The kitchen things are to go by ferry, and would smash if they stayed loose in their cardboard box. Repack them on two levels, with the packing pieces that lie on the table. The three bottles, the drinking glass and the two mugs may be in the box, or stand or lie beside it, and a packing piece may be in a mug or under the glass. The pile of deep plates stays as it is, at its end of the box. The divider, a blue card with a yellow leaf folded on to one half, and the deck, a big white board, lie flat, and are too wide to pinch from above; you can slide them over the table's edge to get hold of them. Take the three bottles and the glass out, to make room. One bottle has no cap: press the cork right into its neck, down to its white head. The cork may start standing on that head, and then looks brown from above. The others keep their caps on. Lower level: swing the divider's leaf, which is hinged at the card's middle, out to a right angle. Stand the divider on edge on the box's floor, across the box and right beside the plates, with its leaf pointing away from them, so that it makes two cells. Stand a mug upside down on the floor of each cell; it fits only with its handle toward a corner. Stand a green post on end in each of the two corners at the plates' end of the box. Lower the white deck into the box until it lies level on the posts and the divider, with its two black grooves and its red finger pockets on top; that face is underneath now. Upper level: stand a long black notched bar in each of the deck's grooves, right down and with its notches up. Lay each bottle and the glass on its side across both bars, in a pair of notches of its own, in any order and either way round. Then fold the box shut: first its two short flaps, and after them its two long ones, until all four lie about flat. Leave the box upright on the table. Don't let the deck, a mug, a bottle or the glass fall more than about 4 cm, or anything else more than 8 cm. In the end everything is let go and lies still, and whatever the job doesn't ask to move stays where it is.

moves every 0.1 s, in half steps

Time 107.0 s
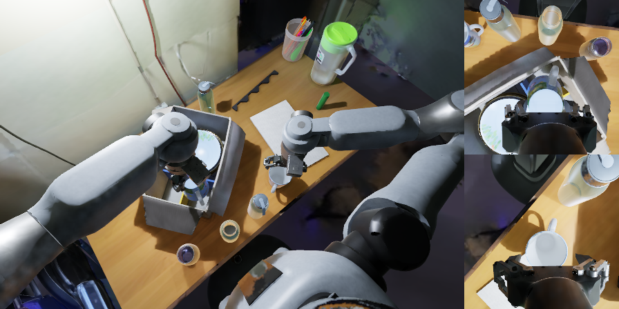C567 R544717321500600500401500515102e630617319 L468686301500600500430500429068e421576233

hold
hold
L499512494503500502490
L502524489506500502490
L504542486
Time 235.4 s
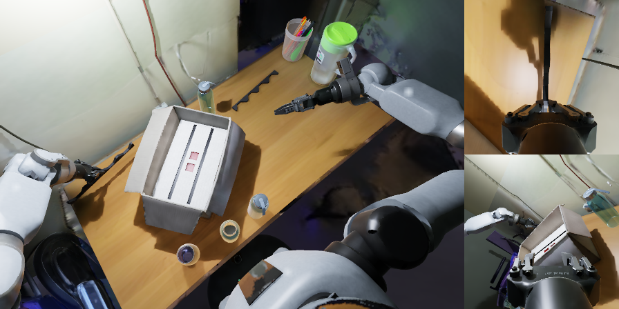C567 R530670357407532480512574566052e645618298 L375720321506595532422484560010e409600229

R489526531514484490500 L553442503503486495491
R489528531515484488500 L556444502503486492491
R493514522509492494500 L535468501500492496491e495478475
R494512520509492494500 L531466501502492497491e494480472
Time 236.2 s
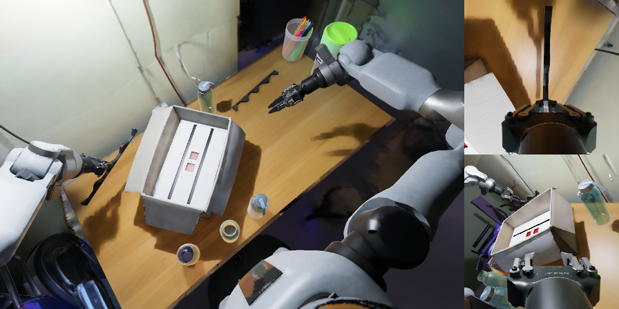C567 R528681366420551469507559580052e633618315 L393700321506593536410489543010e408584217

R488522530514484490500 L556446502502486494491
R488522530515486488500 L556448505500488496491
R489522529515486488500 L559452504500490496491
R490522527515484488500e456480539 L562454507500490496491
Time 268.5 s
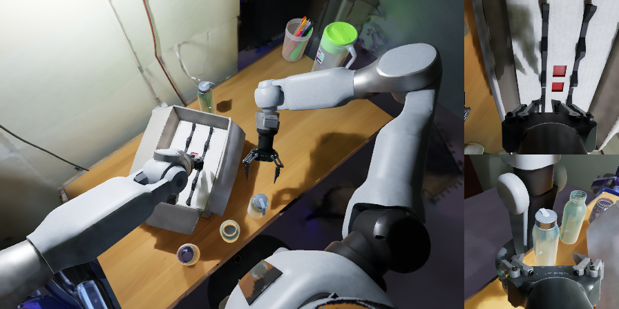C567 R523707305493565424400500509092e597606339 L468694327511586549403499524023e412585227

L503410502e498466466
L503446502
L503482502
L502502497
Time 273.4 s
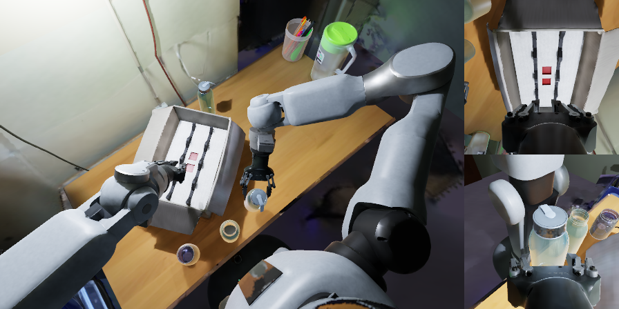C567 R517700289495574433400497504066e600602337 L459672310510584553403496525023e406578197

R455392504532488509490 L461440420503500502500e502480375
R452396505534486510490 L461438420e511480379
R449400505536484511490 L460438418498500503500
R449416505535482513490 L461440420494498501500
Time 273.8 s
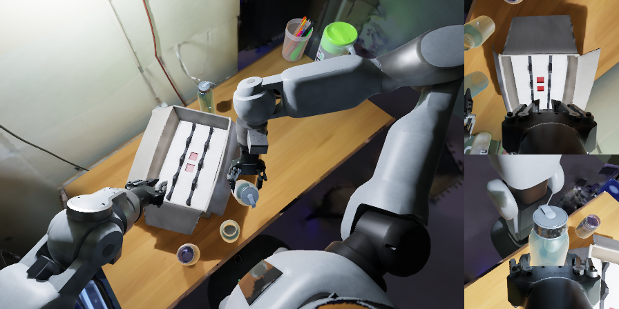C567 R507680290495588453401491493066e597590335 L450660293509585552403495525023e408575172

R448428507534482514490 L464438422496498500500
R458454506527484513490 L468446432e581424402
R463472505522484510490e468448487 L466454442500498500500e580438416
R466480505518486509490e469450485 L472462444498498496500
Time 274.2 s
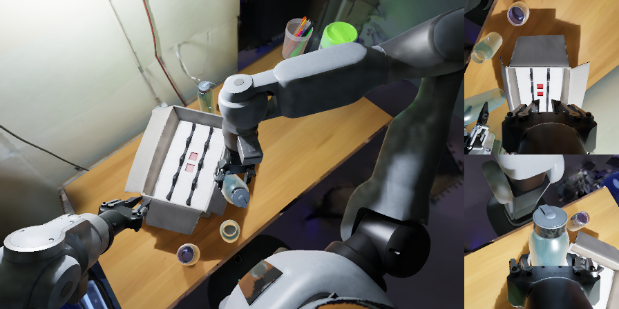C567 R498671292492595470403485479066e590580333 L445650278511586550403499525023e421565154

R481486504513492506490 L479474470
R475494505513488509490 L489490495e539466491
R458496506522480514490 L494498501e542454505
R449494505523474517490 L493496500
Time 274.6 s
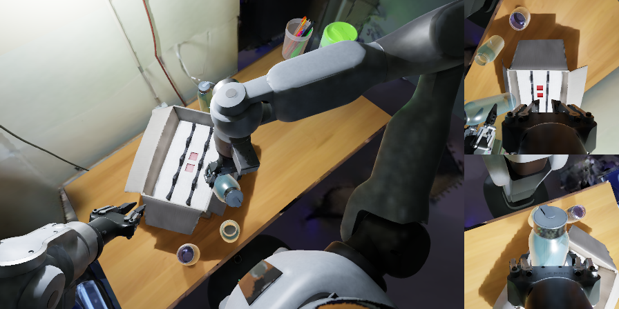C567 R491670294487597481408481465066e585575332 L443649276512586549403499524023e429558150

R449496505520470517490 L496496502
R451502506515470517490 L498496503e536464507
R452506505511468516490 L498496503e547454511
R452510505509468515490 L493496500
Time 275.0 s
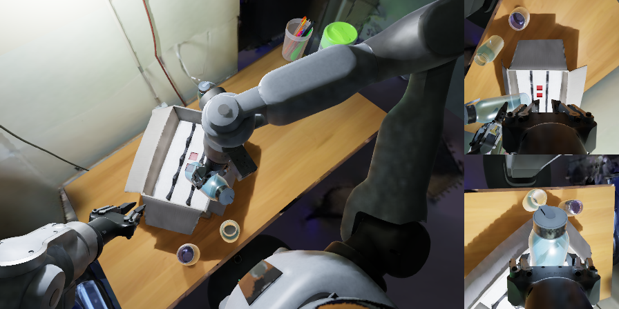C567 R482670295479597488420476445066e581574332 L443648276511586549403499524023e434553152

R451510506509468515490 L496498502
R454512506510470518490 L498496503e540466511
R452514508510472521490 L498496503e553456517
R456518505512474522490 L493496500
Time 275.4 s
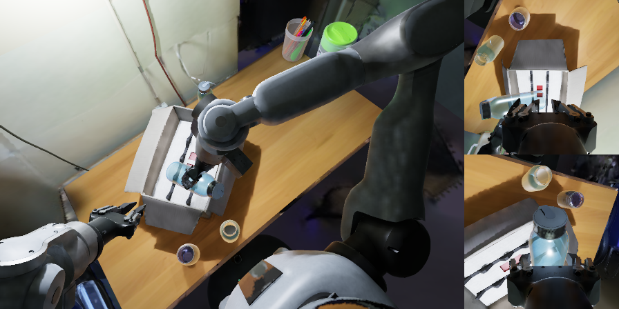C567 R470673298466594492442472424066e577578335 L443648276511586549403499524023e441547154

R457520504512476522490 L494498501
R460522503514478523490 L498496503e535476513
R462524504514482526490 L498496503e542470515
R481516497507490514490 L494496501
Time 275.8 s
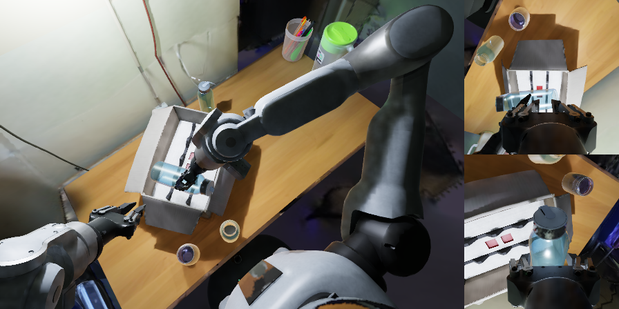C567 R461676299451587495459473413066e577584338 L443649276511586549403499524023e446543156

R487518499507492512490 L496496502
R473514504511490519490 L498496503e523486508
R480520501508492517490 L498496503e529482511
R491512499502496508490 L497498501
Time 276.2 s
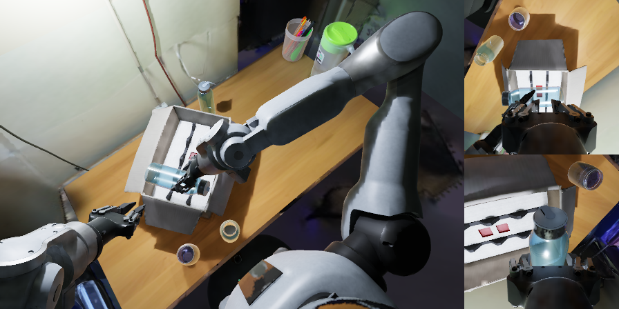C567 R456679300442582498469475408066e577588339 L443648276511586549403499524023e449541158

R493510500503498507490
R488508504506496509490
R490510501505496508490 Le517490506
R491508504503496507490 Le521488508
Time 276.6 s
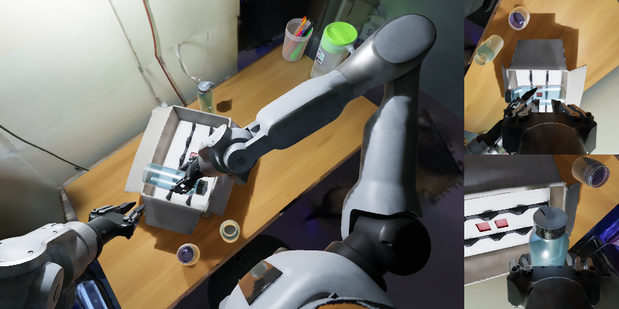C567 R454680300438578499473477406066e577590340 L443648276511586550403499524023e451540158

R491506504503498507490
R492506505503498507490
R492506502503498507490
R493506503501498506490
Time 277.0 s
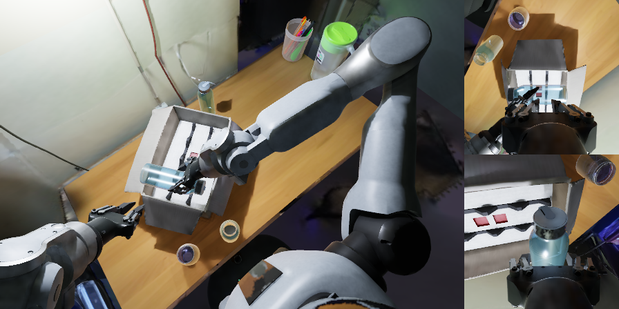C567 R452681300434575499477479405066e577592340 L443648276511586550403499524023e452540159

R497504501
R501502503
hold
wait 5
R496530502
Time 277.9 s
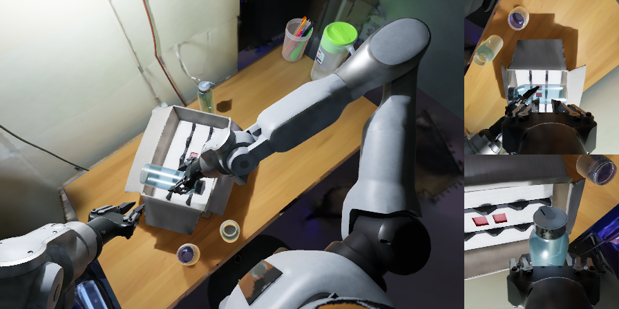C567 R451682301433574499477479405066e577593341 L443648276511586550403499524023e452540159

R496560502501502503490
R503556499
R505552496
R497550501
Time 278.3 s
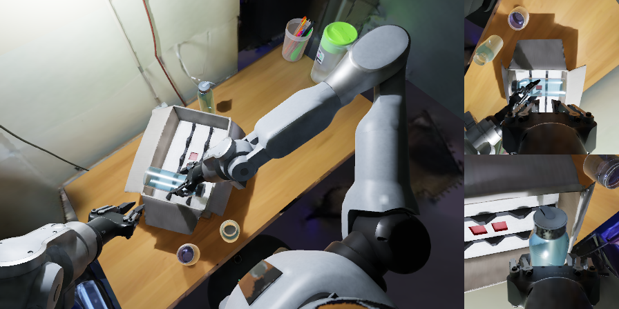C567 R451693301432574500477479405066e574598342 L443648276511586550403499524023e452540159

R502556497
R501530498
R500522500
R497524501
